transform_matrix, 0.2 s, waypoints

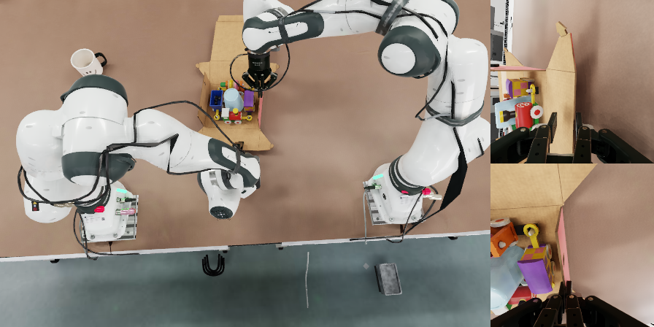R 348 -61 111, -44 -3 -90, -19 -97 13, 4. L 169 24 27, 80 -19 -57, -58 0 -81, 29. Camera -255 16 1139, 31 0 -95, -6 -100 -1
right matrix: 0.876 -0.190 -0.444 0.348 -0.227 -0.973 -0.031 -0.061 -0.426 0.128 -0.896 0.111; gripper: 0.004
left matrix: -0.158 -0.583 0.797 0.169 -0.981 0.003 -0.193 0.024 0.110 -0.812 -0.573 0.027; gripper: 0.029

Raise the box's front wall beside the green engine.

right matrix: 0.876 -0.191 -0.444 0.347 -0.228 -0.973 -0.030 -0.061 -0.426 0.127 -0.896 0.110; gripper: 0.000
left matrix: -0.158 -0.587 0.794 0.171 -0.982 0.006 -0.191 0.021 0.107 -0.809 -0.577 0.026; gripper: 0.028
